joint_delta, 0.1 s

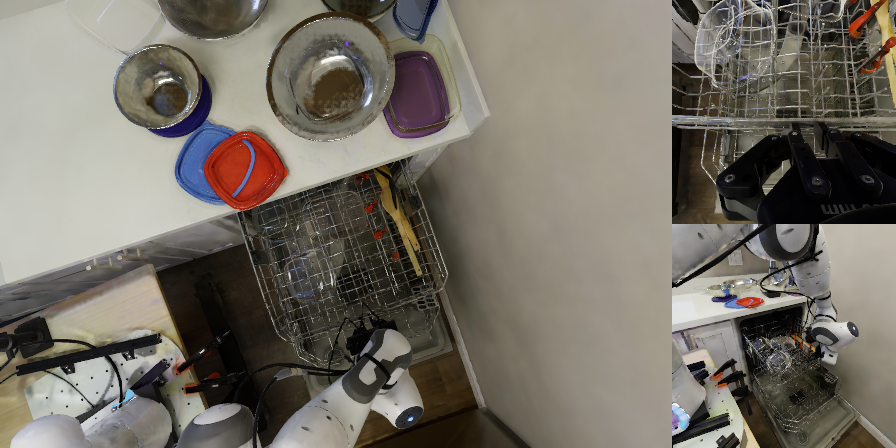R joints -14 59 4 -96 48 139 40, 595 -16 -250, 2 53 -84, 100 -4 -1, 22. Camera 570 145 979, 5 10 -99, 91 -41 0

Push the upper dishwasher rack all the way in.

R511495535480540531503501
